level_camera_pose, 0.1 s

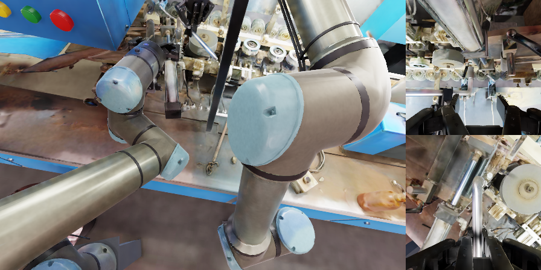R 3 394 590, -9 99 -7, 82 11 57, 15. L -85 380 509, 14 31 94, -99 0 15, 59. Camera 768, 9 89 45, 99 -10 0
R501598397491599493582511557015 L479595377514531594401500515059

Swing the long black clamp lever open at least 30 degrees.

R506599402494599489561513578000 L479595377514531594401500515060
